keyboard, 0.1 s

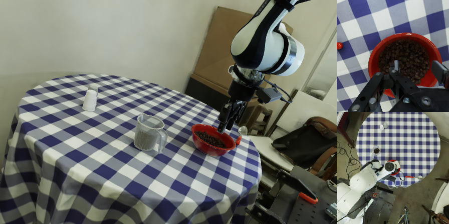R 277 272 670, 2 100 -2, -64 0 -76, 55. Camera 375, 11 37 92, 96 -29 0

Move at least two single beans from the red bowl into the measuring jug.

> d1 f2 w1
